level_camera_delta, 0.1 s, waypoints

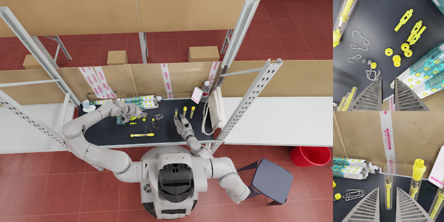R 88 1351 661, -28 42 86, 95 0 31, 33. L -165 1354 694, 41 85 34, -66 2 75, 25. Camera 1453, 0 89 46, 100 0 0

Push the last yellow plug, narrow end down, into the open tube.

R501499501500500500502 L474518505493497510502
